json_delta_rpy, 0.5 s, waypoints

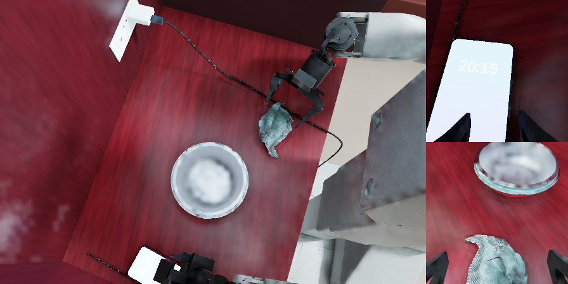R 281 -123 108, 34 78 -53, 92 -39 3, 88. L 436 287 22, 71 -6 -70, -8 -100 0, 44. Camera 355 227 835, 9 -30 -95, -96 -27 0

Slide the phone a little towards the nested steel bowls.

{"right": {"position": {"x": -4.1, "y": -7.9, "z": -3.8}, "rotation": {"roll": 0.7, "pitch": 0.9, "yaw": -0.9}, "grip": 1.00}, "left": {"position": {"x": -1.7, "y": -0.8, "z": -8.8}, "rotation": {"roll": 0.0, "pitch": 1.2, "yaw": 0.1}, "grip": 0.49}}
